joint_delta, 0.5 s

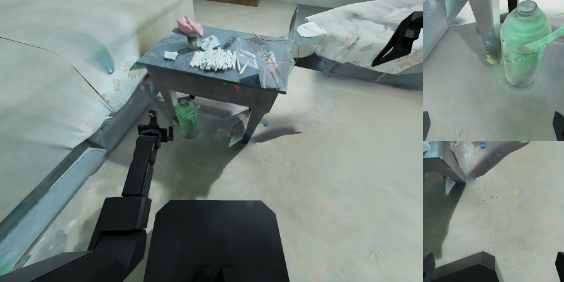R joints -91 73 80 -122 -74 -68 89, 502 -390 247, 40 -14 -91, -33 -94 0, 99. L joints 5 -8 1 85 0 0 -34, 598 273 -120, 82 10 -56, 3 -99 -14, 99. Torso joints 200. Base. Camera 218 24 412, 50 0 -87, 0 -100 0

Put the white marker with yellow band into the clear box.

B525506509
